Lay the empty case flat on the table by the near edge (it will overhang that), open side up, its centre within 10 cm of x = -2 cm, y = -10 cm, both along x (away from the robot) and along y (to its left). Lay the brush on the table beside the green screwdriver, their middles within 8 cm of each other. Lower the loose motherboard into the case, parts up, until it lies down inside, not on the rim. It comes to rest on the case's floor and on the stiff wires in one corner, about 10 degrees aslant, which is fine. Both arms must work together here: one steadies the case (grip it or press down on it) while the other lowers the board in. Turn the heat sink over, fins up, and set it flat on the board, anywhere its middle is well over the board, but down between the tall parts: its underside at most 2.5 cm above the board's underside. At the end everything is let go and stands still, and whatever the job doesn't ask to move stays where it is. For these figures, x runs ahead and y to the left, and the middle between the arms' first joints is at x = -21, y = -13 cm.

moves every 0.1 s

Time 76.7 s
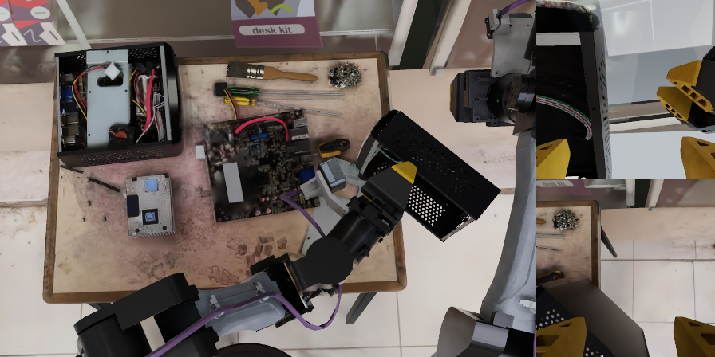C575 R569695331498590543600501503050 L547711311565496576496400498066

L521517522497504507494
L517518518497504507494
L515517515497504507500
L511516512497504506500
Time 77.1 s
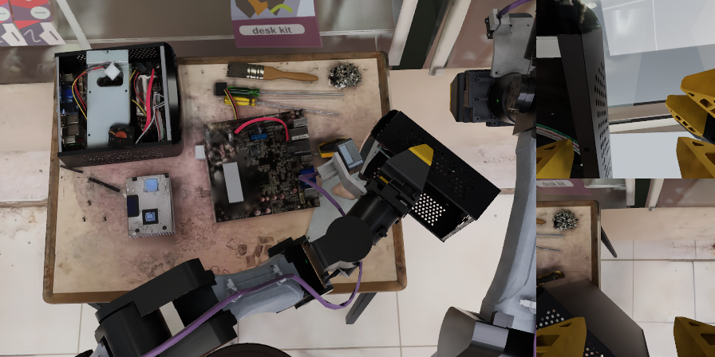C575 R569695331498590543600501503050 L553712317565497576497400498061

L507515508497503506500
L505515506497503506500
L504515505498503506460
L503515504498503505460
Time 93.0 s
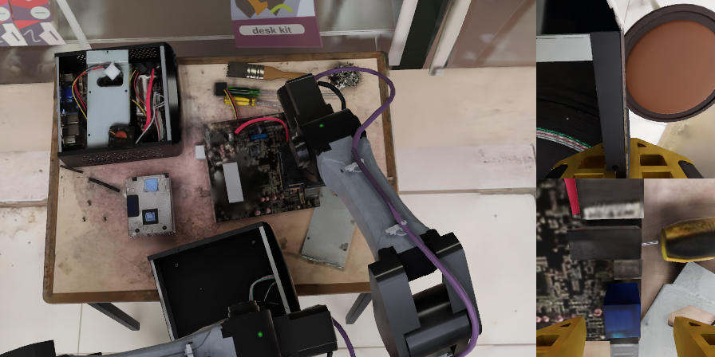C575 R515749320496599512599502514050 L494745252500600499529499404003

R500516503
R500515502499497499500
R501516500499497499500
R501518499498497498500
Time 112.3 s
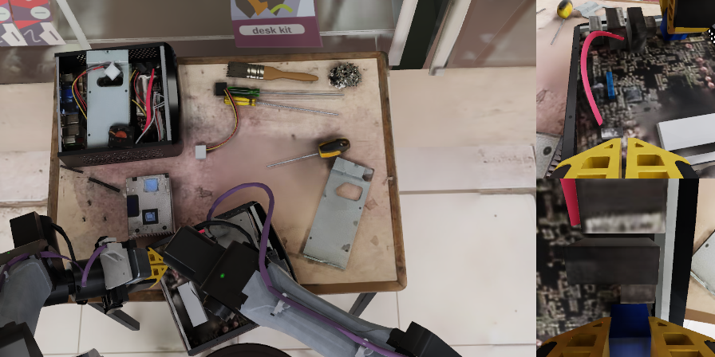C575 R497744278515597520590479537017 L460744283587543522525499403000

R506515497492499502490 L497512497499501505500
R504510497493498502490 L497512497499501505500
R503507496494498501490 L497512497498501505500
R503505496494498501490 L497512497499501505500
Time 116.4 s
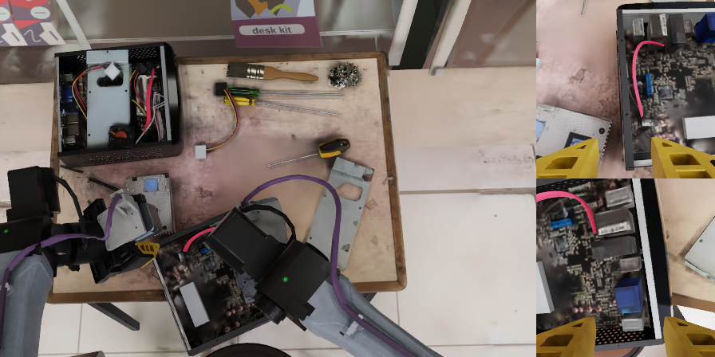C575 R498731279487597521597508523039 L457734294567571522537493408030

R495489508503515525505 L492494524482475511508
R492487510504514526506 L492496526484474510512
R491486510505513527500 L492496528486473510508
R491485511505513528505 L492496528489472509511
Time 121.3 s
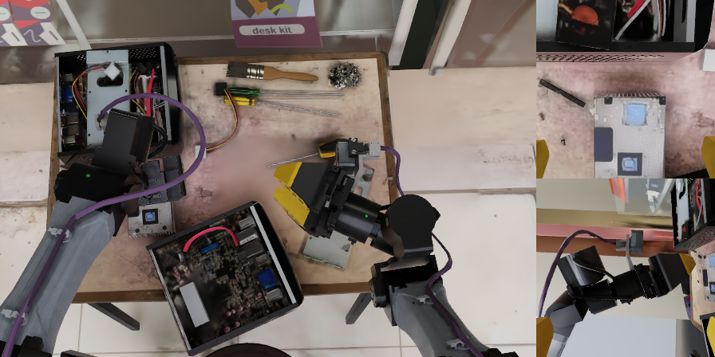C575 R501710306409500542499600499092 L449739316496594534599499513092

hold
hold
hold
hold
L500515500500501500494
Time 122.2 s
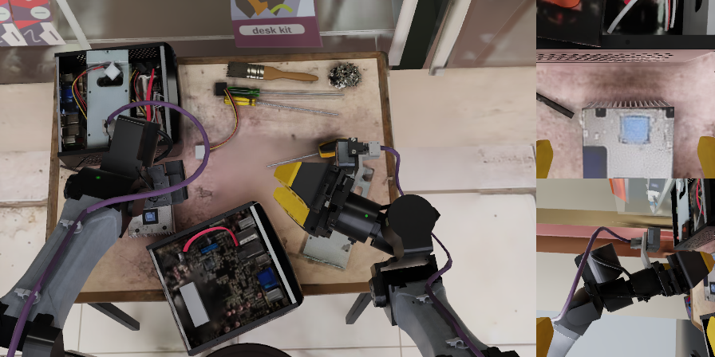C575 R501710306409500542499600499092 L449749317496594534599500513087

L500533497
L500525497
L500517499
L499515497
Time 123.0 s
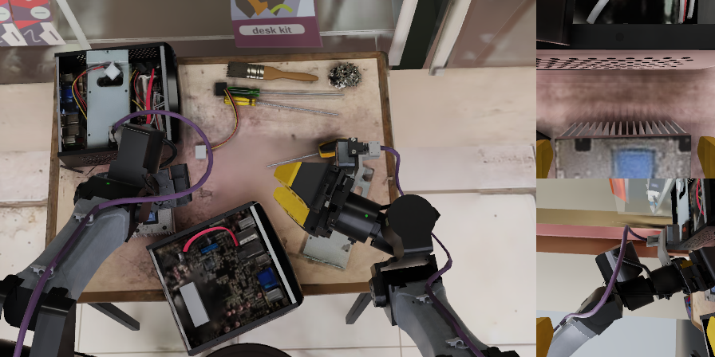C575 R501710306409500542499600499092 L450756319497593537599498513087

L497511490497501501500
L497511489497501501460
L497510488497501501460
L497510488496501501460
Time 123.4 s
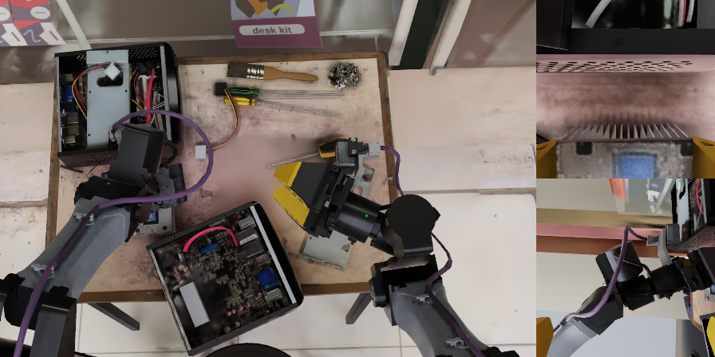C575 R501710306409500542499600499092 L450756319497593537599498513071

L497510488496501501460
L497510488496501501460
L497491489497501501490
L497472490
L499454491501499497490
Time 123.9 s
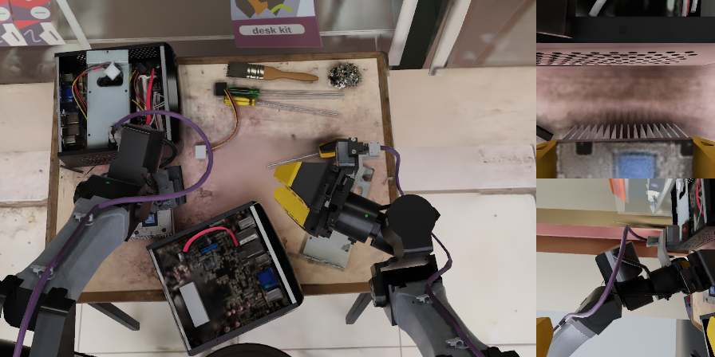C575 R501710306409500542499600499092 L449755318496594535599499513071

L501438495506498493490
L504442497512495487490
L506455495513494483490
L508471492512494479490
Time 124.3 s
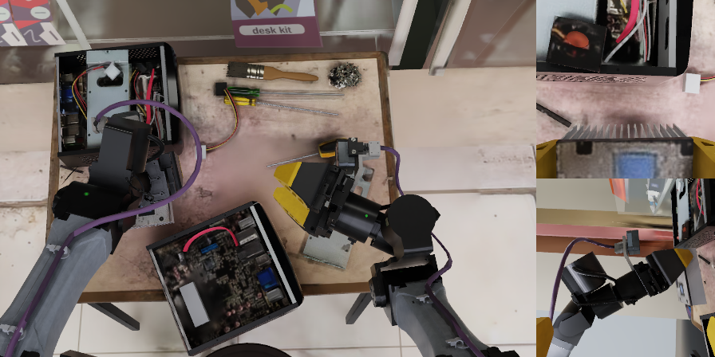C575 R501710306409500542499600499092 L450738319502588548598489516071

L509480491512494477490
L512480495514494475490
L516474501517495474490
L518468506520496472490
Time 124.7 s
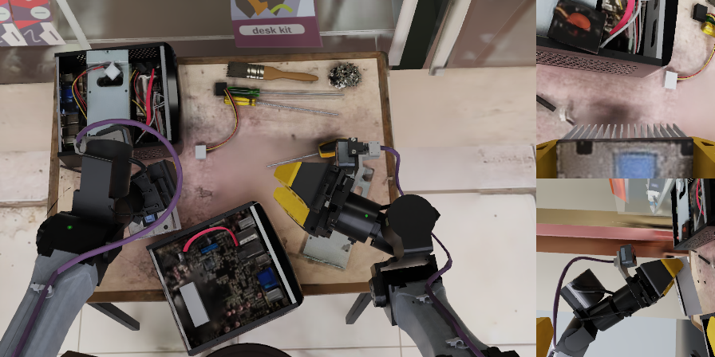C575 R501710306409500542499600499092 L452736315514582556593469521071

L519466507521497471490
L520465507521499471490
L522463507520501471490
L524461508520503470490
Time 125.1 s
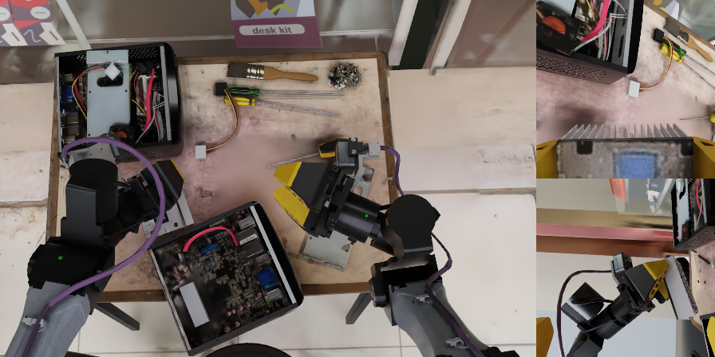C575 R501710306409500542499600499092 L455731315529569567582446520071

L525459507520504469490
L526458506519506469490
L528455505519508468490
L529453505517510468490
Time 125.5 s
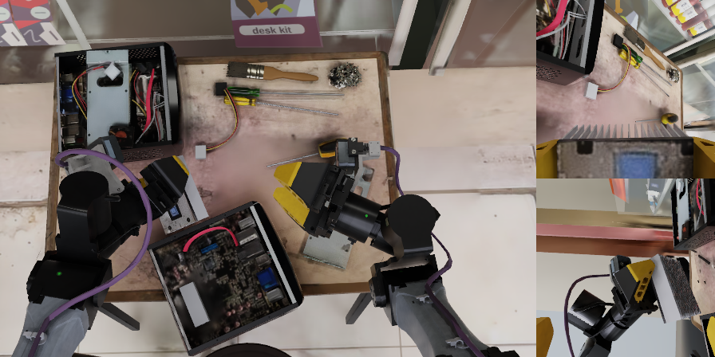C575 R501710306409500542499600499092 L461727316545553572566426514071

L530453504517512468490
L531453503515514469490
L532456502513517470490
L533460500509519472490
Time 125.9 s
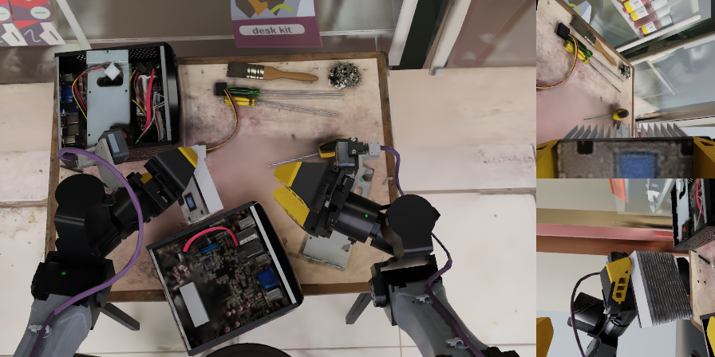C575 R501710306409500542499600499092 L469720318562534571544410505071

L532462498508521473490
L532464496507522474490
L532465495506523476490
L524467493507519482490
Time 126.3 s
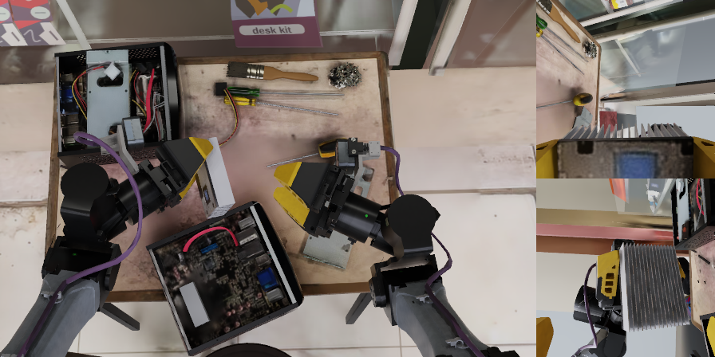C575 R501710306409500542499600499092 L477718319577521560523403505071

L521467493508519484490
L521465493509519486490
L521468494508519487490
L517469494509516490490
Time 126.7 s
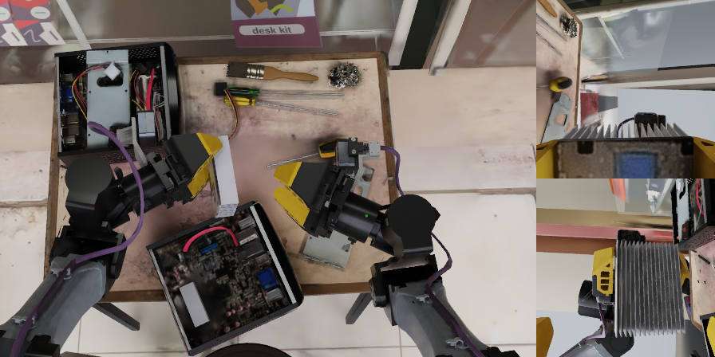C575 R501710306409500542499600499092 L482717319585513551512401506071

L516469493510515491490
L514471493509515492490
L515474493508516492490
L514476493508516492490
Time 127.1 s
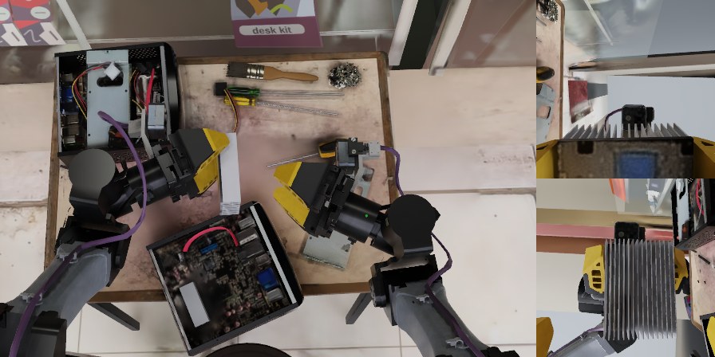C575 R501710306409500542499600499092 L485715320590507543506400505071

L515477492508516492490
L511478492508513494490
L508477492509510496490
L505478492509508497490
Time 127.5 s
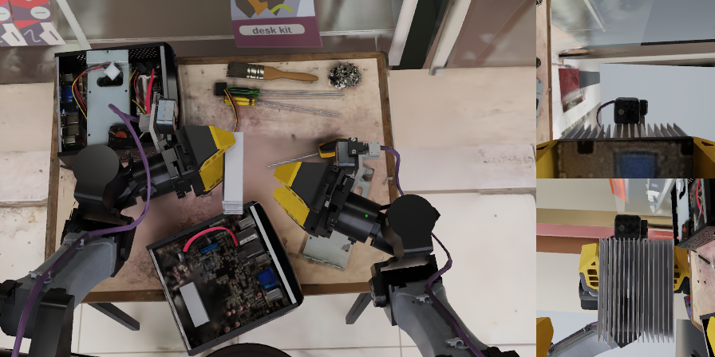C575 R501710306409500542499600499092 L487714320593503536501400506071

L504480493509507498490
L504482493508506498490
L503483493508505498490
L503484494508505498490
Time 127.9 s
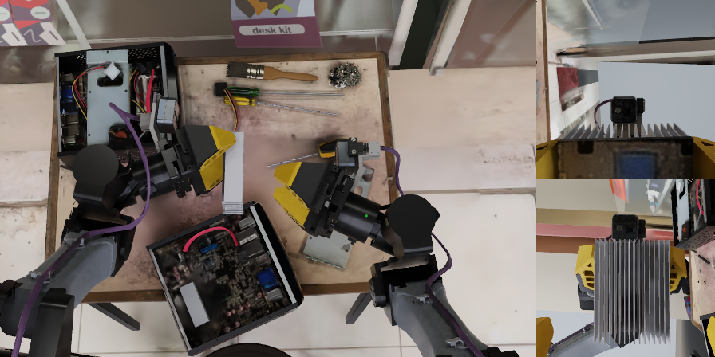C575 R501710306409500542499600499092 L487713319593502536501400505071

L503484494508505499490
L503485494507505499490
L503486494507505499490
L503486494507505499490
L503486494507505499490
L503486494507505499490
L503486494507505499490
L503486494507505499490
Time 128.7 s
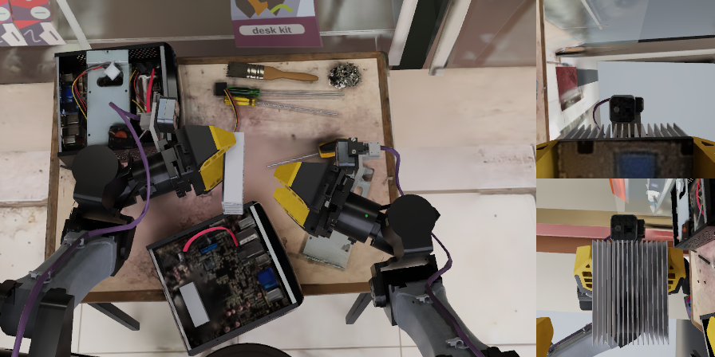C575 R501710306409500542499600499092 L488712319594502535500400504071

L502487494507505499490
L502488496506503499490
L501492497504502499490
L500494498
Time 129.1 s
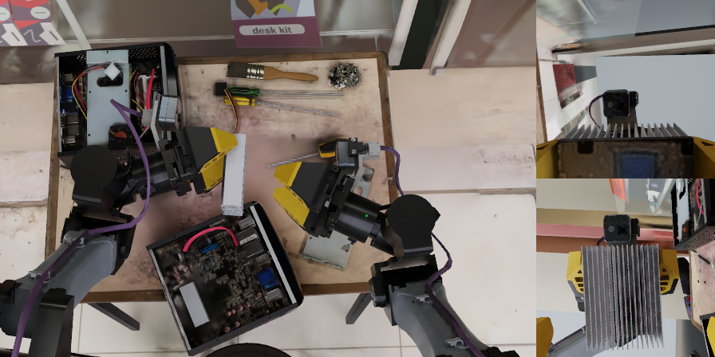C575 R501710306409500542499600499092 L488710318595500532500400500071

L500495499
L500496499
L500497500
L500497500
L500497500
L500497500
L500497500
R496498495 L503497500
R492496491501500499500 L506497499
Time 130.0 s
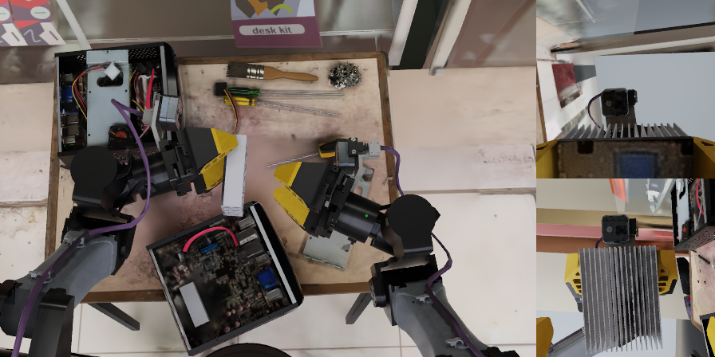C575 R501710305409500542499600499092 L489710318595499531500400499071

R493496492 L506497500
R492496492 L507498502
R493499494501502499500 L506497503
R494501495 L505498504
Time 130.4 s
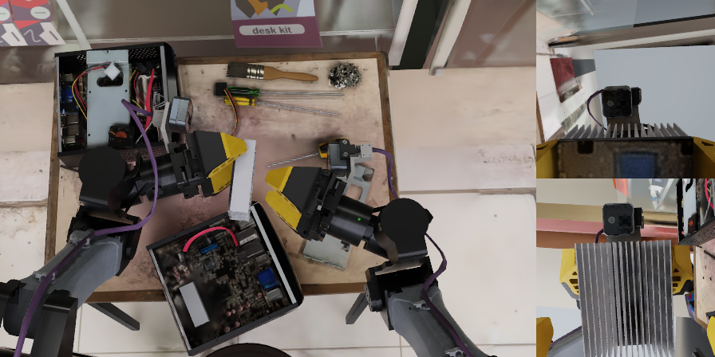C575 R498708304408499540499600500092 L492709316596499527499400498071

R495502497 L504499505500496500490
R495502498500503498500 L504499507500495500490
R495502498 L504499507500495500490
R494502498 L505500508499495500490
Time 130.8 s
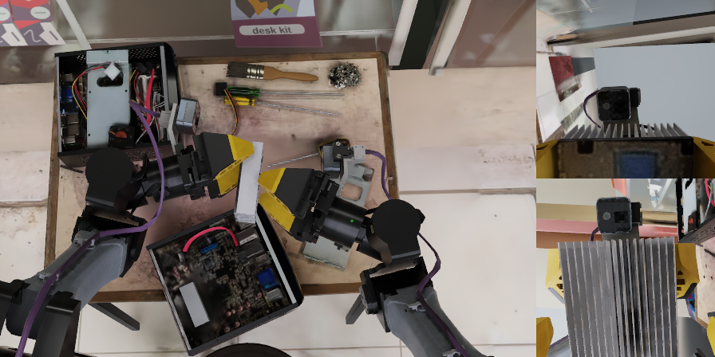C575 R496709303409500541500600499092 L494709315596499526499400498071

R494501499 L505500508499495500490
R495500499 L504501508499495500490
R497499500 L502502509499495501490
R500499501502502499500 L499503509499495501490
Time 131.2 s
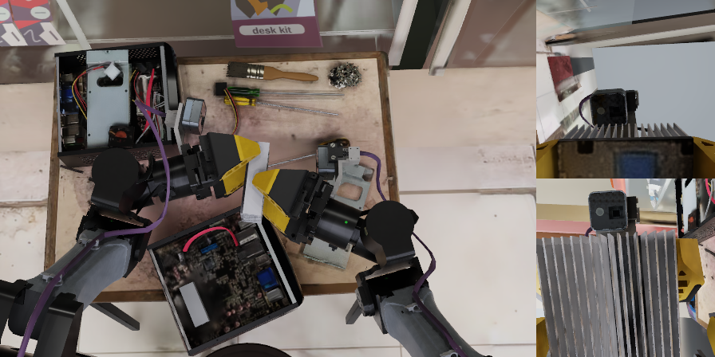C575 R494709303409500541500600499092 L496708315597498526499400497071

R500499501502502499460 L498503509498495501490
R500499500502501499460 L498505508498495501490
R500504499500501498460 L498502508499495500490
R500505498500501498460 L498502508499495500490
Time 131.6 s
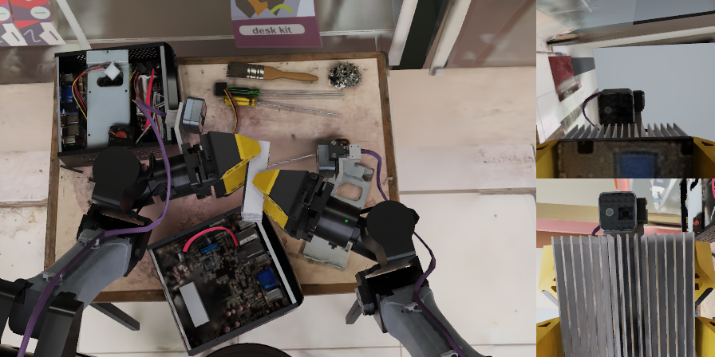C575 R494708303409499542499600501072 L496708315596499526499400498071

R500505498500501498460 L498502508499495500490
R500505498500501498460 L498502508499495500490
R500505498 L498502508499495500490
R500505498 L498502508499495500490
R500505498 L498502507499495500490
R500505498 L498501507499495500490
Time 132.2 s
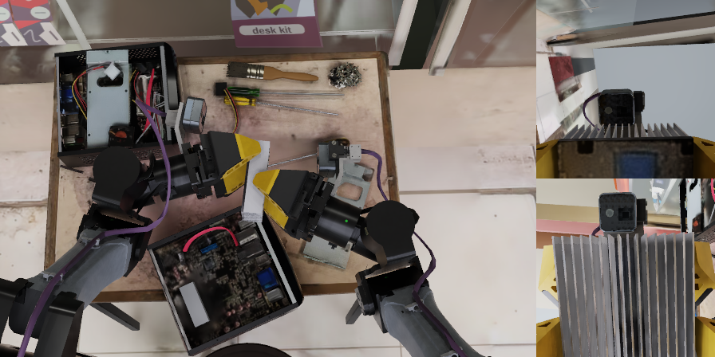C575 R494708304409499542500600501072 L496709316596499527499400498071

R500505498 L497501507500495500490
R500505498 L497501506500496500490
R500505497 L497501506500496500490
R500505497 L498501506500496500490
R500505497 L497501506500496500490
R500505497 L497501506500496500490
R500505497 L497501506500496500490
R500505497 L497501506500496500490
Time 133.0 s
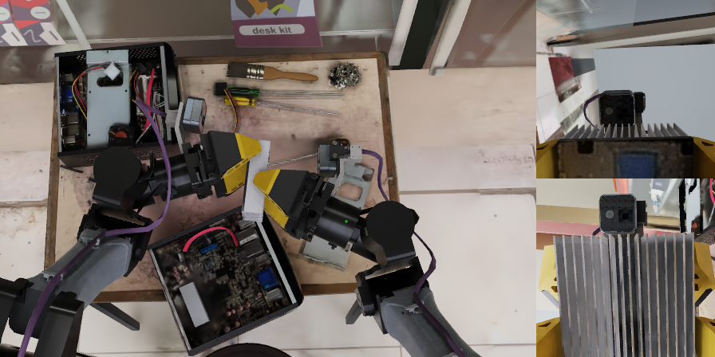C575 R495708304410499543500600501072 L496709316596499527499400498070

R499504497 L497501506500496500490
R499504498 L497501506500496500490
R499504498 L497500506500496500490
R499503498 L497500505500496500490
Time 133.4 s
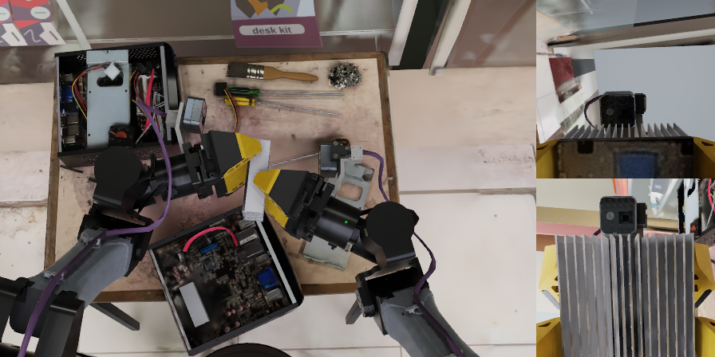C575 R495708304410500544500600502072 L496709316596499527499400498070

R499503497 L497500504500497500490
R499503497 L498500504500497500490
R499503497 L497500504500497500490
R499503497 L498500504
R499504497 L497500504500497500490
R499503497 L497500504
R499503497 L497500504500497500490
R499503497 L498500504
R499503497 L498500504
R499503497 L498500504500497500524
R499503497 L498500504500497500524
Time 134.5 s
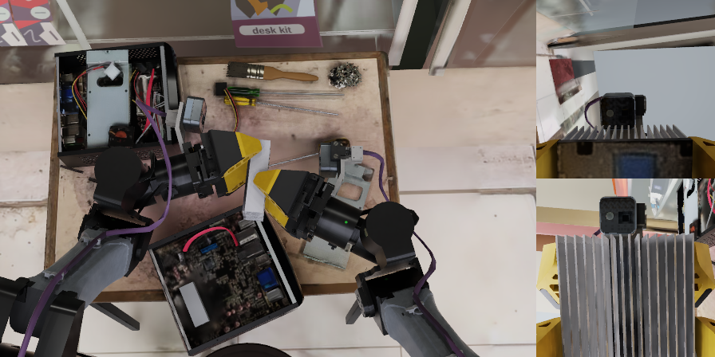C575 R495709304410501544502600501072 L496709317595499530499400498082

R499503497 L498500503500498500521
R500493501 L500500497
R500492502 L501500494500504500500
R500492502500500503490 L502500493500504500500
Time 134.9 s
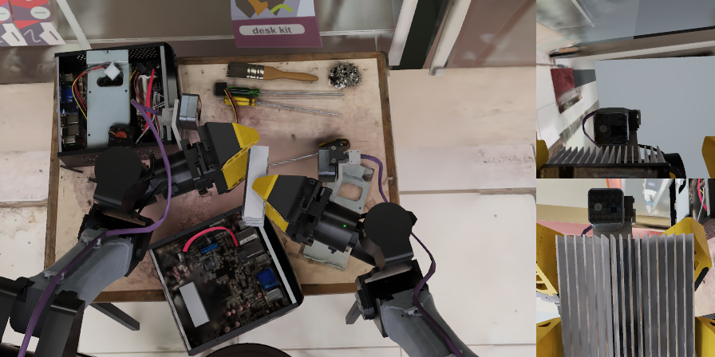C575 R495711303410503543503600501072 L496709319594499534499400499093

R500492502499500503490 L487500495500504501500
R500492502499500503490 L471499496500503501500
R500492502499500503490 L467499496501504501500
R500492499500505499490 L467496496502503502500
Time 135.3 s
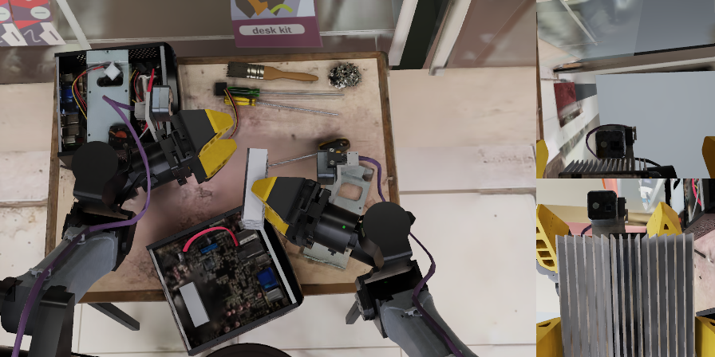C575 R494713302409505542504600498072 L485709325590499543500400499093

R500489496503509494490 L472492494502503502500
R500488495505511492490 L479491492502504503500
R500493496505512488490 L476490496502501504500
R499504498502513484490 L475490499502500505500
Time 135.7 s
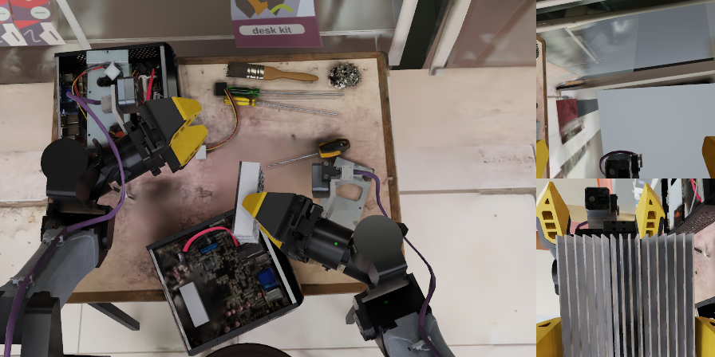C575 R492711296411512545513599500072 L475706329585498552501400496093

R499506500501512484490 L477492499501500505500
R498502501503510483490 L475492499501498505500
R497497503505508482490 L474492499500497505500
R496489504506507485490 L476493498499497505500
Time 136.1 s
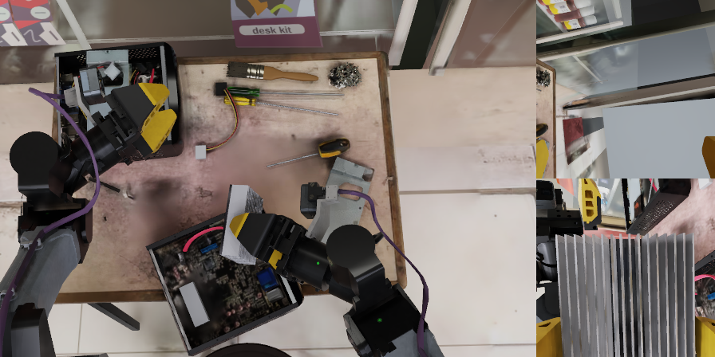C575 R489719290417532546533594495072 L464702333579500562505400493093

R495486504507505485490 L473491499500496506500
R495488504507504484490 L471491500499494506500
R495486505507504486490 L474493499499495505500
R493488504507502484490 L486497495498499504500
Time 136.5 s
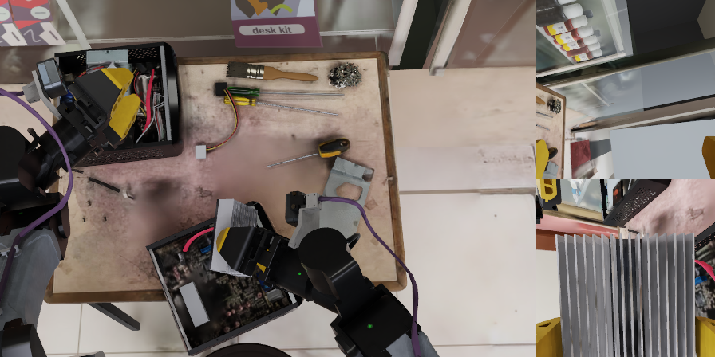C575 R487721286423546543550586497072 L453698337569501572510401492093

R492491503507501482490 L499501491498504503500
R490493502506499479490 L506503488498507502500
R491497503506499478490 L507501488498507501500
R493499504506499477490 L507500488499507501500
